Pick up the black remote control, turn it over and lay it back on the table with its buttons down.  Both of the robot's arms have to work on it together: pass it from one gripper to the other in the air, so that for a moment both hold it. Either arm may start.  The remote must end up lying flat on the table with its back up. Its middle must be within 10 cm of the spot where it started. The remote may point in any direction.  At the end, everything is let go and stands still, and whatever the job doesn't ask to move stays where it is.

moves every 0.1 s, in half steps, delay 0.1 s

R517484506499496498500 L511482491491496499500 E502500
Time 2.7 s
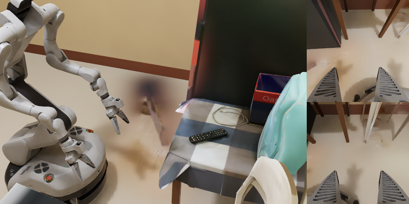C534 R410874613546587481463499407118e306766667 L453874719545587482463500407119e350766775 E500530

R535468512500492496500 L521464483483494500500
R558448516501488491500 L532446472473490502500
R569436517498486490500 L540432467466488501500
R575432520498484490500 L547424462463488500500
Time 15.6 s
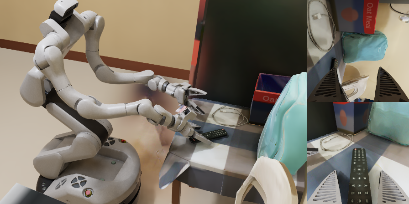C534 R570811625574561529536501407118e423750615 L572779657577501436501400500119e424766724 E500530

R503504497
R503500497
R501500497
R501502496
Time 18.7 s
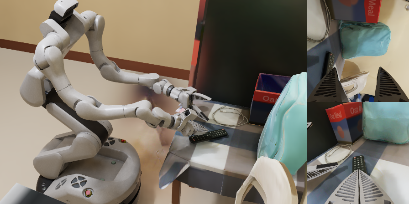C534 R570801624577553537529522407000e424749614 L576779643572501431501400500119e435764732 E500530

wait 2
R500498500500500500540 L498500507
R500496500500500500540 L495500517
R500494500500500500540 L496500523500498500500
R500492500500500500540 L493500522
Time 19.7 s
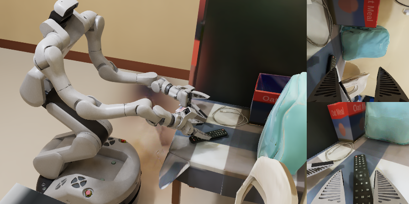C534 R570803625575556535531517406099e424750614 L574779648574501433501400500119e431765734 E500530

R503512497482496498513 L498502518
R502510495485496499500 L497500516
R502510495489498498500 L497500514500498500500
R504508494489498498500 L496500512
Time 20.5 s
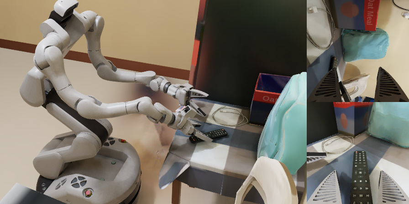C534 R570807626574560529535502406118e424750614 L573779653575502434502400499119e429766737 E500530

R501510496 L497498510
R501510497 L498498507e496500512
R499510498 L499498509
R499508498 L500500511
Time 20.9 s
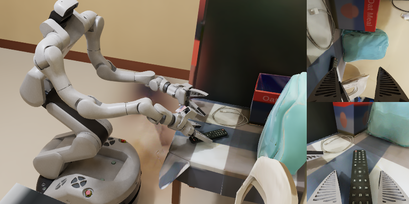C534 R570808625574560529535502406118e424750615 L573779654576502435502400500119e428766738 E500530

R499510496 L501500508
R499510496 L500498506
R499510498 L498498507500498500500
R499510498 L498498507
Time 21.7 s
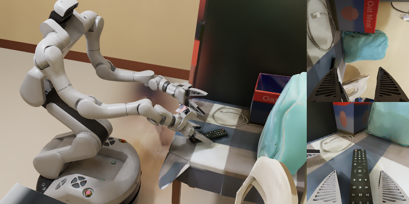C534 R570810625575560529535502406118e424750615 L572779656576502435502400499119e427766739 E500530

R497510499 L498498507
R497508499 L498496507498498501500
R497508499 L498498505
R499508498
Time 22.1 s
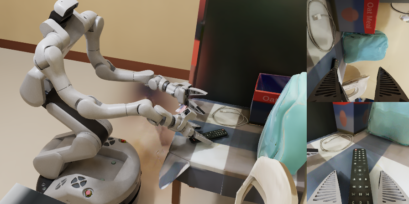C534 R570811625575560529535502406118e424750615 L572779657577502436502400499119e426766739 E500530

R499508496
R499506496 L501498504
R499504496 L501498504
R499504496
R499504498
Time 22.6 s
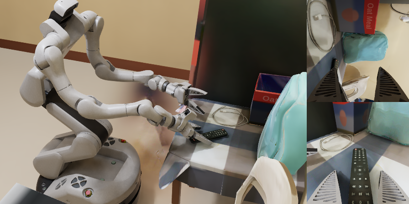C534 R570811625575560529535501406118e424750615 L572779657577502436502400499119e426766739 E500530

hold
hold
R498502501500500500460 L504500492
R500502500500500500460 L505500483500502500500
R500500500500500500460 L504500477
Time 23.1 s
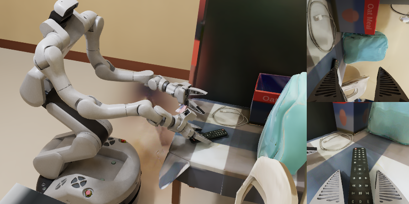C534 R570812625575560529535501406087e423750615 L572779657577502436502400500119e426766739 E500530

R500498500500500500460 L506498476501504497500
R500498500500500500460 L506498476
R500498500500500500460 L507496478502504499500
R500498500500500500460 L509496478
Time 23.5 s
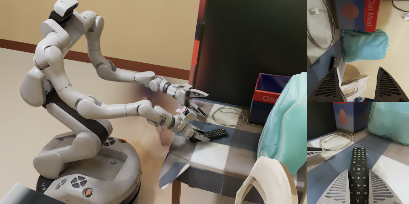C534 R570812625575560529535501406056e423750615 L573779653576502435502400500119e429765738 E500530

R500500500500500500460 L506498475500506500500
R501490496 L506500475
R500478494 L506496476
R501472496506502500490 L506496476501504497500
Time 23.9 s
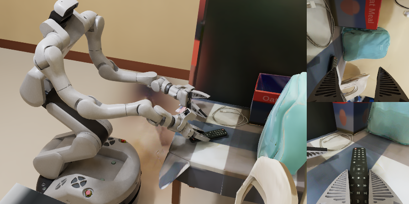C534 R570811625574560529535501406056e423750615 L575779650574502433503400500119e432765737 E500530

R501470497513504500490 L506498476
R499472503526506501490 L506498476501504497500
R498476505535508502490 L506496476499504498500
R496482506536510504490 L509496478502504499500
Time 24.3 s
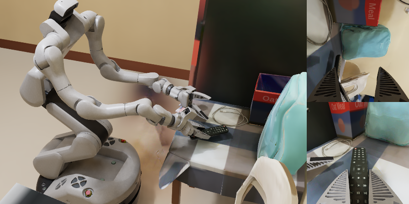C534 R570804624576556533532513406056e424750614 L576779646573501432502400500119e435764736 E500530

R495484508536510504490 L506498476502506499500
R495482510537508504490 L506498475
R496484508537508504490 L506498475
R496482508537510504490 L506496476501504497500
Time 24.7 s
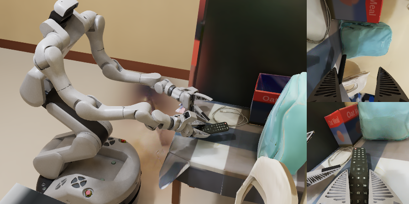C534 R570799625577548541525537410056e425749615 L577779642571502430502400500119e439763735 E500530

R495482508537510504490 L507498478501506497500
R495484510537508504490 L507498478
R497484510537508504490 L506496475
R497482510537508504490 L506496475500504500500
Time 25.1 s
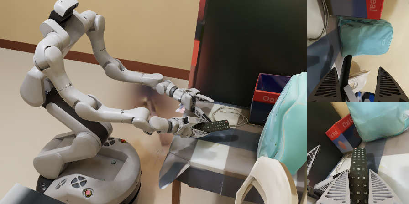C534 R569795625580538547517559421056e426748616 L578779638570501428502400500119e443762735 E500530

R497480510537508504490 L506498476500506500500
R497482510537510504490 L506496476501506497500
R496482512537510504490 L506496476
R496486512537508504490 L506496476502504499500
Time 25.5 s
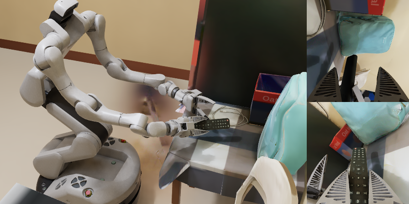C534 R569790626583527549511578438056e427747618 L580779634568501427502400500119e446760733 E500530

R496486512536508504490 L507496478500504500500
R497490510522504503490 L505498483
R498492511520504501490 L503498484501504497500
R499486504526506501490 L502498482
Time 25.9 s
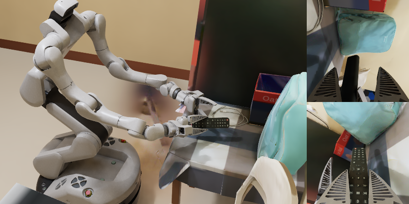C534 R569787627585519550507589454056e428747619 L581779632567501426502400500119e449759732 E500530

R498490507526506501490 L503498484502504499500
R498492507522506503490 L505498485
R499492509522504503490 L503498484502504499500
R499490509522504501490 L503498484
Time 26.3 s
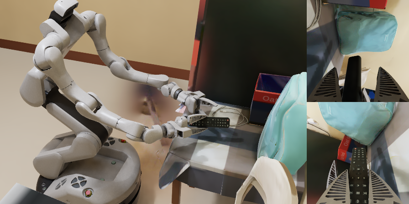C534 R569785627587512548504595469056e428747621 L582779629566502425502400500119e452757732 E500530

R500490506517504500490 L502498487499504498500
R500490506515504501490 L502498487
R498494505515504501490 L502498487
R498492505515502501490e490508497 L500496489502504499500
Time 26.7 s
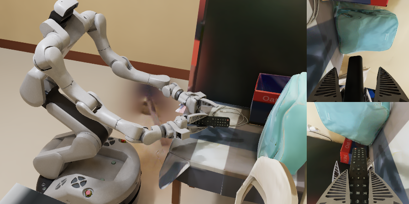C534 R569783627588508546502598480056e428747622 L583779628565501424502400500119e454756731 E500530

R499494504513502502490e492508495 L500498489
R498506494510504503490 L500498489
R497500499511504500490 L500500489
R499496503510502498490 L499500492
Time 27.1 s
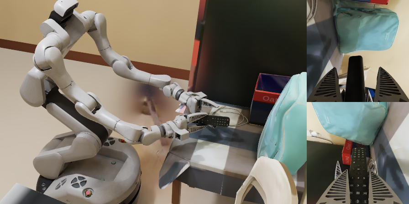C534 R569781628589505545501599488056e427748622 L583779627564501423502400500119e456755731 E500530

R499496503508502499490 L501498491
R501494497509502501490 L501498491501504497500
R500494500509502501490 L500498489
R501494502508502499490 L501498491
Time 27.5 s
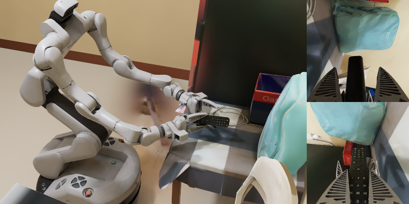C534 R569781628590503544501600493056e427748623 L583779626563501423502400500119e457754731 E500530

R501492504508502499490e491508499 L500498489
R501494502509502501490e489510500 L500498489
R496506495507502502490 L501498491
R497502497506502500490 L501498491
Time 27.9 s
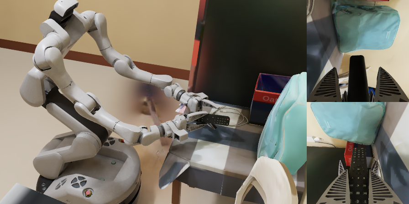C534 R569779628590500544500600498056e426748623 L584779625563501422501400500119e458754731 E500530

L500498494
L500498494
L500500494
L498500494
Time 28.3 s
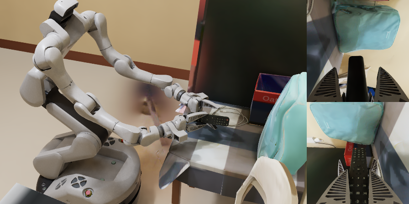C534 R568780628590500543500600499056e426749623 L584779624563501422501400500119e459753730 E500530

L499498498
hold
hold
hold
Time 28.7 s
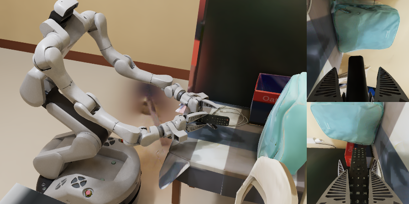C534 R568780628590499543501600500056e426749623 L584779624563501422501400500119e459753730 E500530

L499502498500502500460
L499502498500502500460
L500498500500500500460
L500498500500500500460
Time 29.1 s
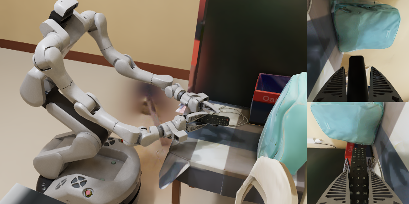C534 R568779628590499543501600500056e426749623 L584779624562501422501400499070e459753730 E500530

L498504501500500500460
R501506502 L499500503500500500460
R501504502 L500500500500500500460
R500504500 L500500500500500500460
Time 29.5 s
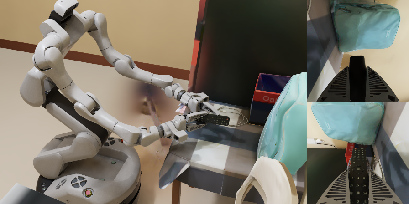C534 R568779628590499543501600501056e426749623 L584779624562501422501400499049e459753730 E500530

hold
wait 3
R500502500498500501532
R500502500498500501532
R500502500500500500528
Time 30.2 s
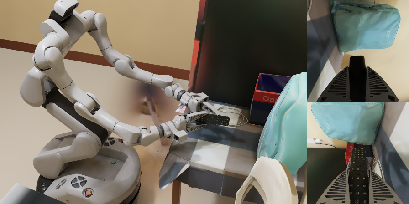C534 R569780628590500543500600500069e426749623 L584779624562501422501400499049e459753730 E500530

R500498500502500499506
hold
hold
hold
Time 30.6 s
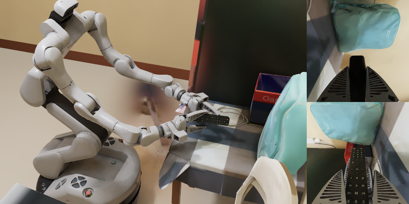C534 R568780628590500543500600500085e426749623 L584779624562501422501400499049e459753730 E500530

R495498493500502500535
R489498487500504500535
R484498486500504500518
R484500486
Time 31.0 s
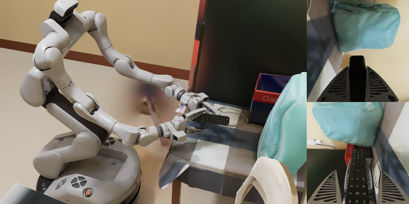C534 R567779626591500541500600500117e424750624 L584779624562501422501400499049e459753730 E500530

R484500486 L500508500504500499490
R486500484500502500500 L500518500508500499490
R486500484500504500500e476518498 L503522501518500496490
R486500484e474518499 L501524502526502495490
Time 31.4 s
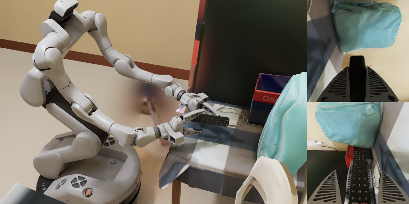C534 R565778623592499540501600500118e422752624 L584780623562504422500400495049e459753730 E500530

R484510478499504503500 L501522504531500493490
R486504479 L501522504537500491490
R486500486500502500500 L501522504537500491490
R486498484 L501522504537500491490
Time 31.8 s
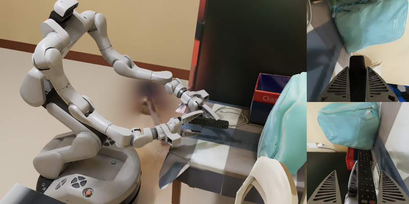C534 R562779619593500538500600500118e419754624 L584785623562519424494404472049e458754731 E500530

R486498484500504500500 L501522504537502491490
R488500483e480512497 L503520503536502489490
R486500486e480512492 L503518503536500489490
R486506478498504501500 L504514501537500491490
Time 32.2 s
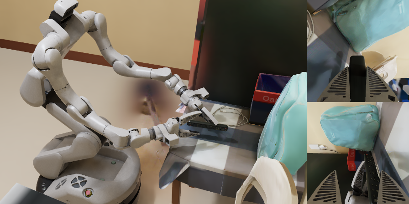C534 R560778616593499536501600500118e416756624 L583790623563534430487416447049e459753731 E500530

R486502479 L507512502537500491490
R489500481 L504512501536502489490
R489498481501502502500 L504514501536502489490
R487496481 L504514501537500491490
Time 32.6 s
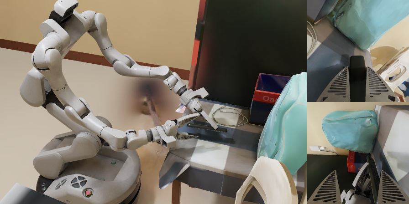C534 R558778612594500534500600500118e414757623 L583794622565548441482434427049e461751728 E500530

R486496486500502500500 L506512500537500491490
R488498485 L505510496536502489490
R488500483e482510492 L504514499536502489490
R488498483500502500500e481510490 L504514499535500492490
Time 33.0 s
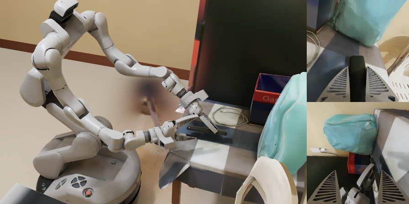C534 R556777608594500533500600500118e413757622 L583798622568557454477458412049e465748724 E500530

R491506486 L504508499521500494490
R493502492 L503504497519500495490
R494498489 L503512503525500493490
R493498488500502500500 L503508497523502494490
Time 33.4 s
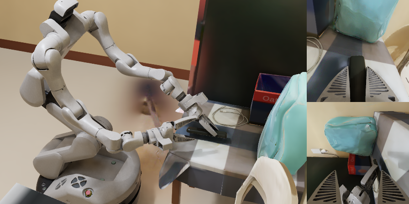C534 R554777605595500532500600500118e411758621 L583801622571562465475476406049e468745719 E500530

R492498490 L504508501519500495490
R493498492 L504508501518500496490
R493500492 L504508499518500496490
R493500492 L504504501515500495490
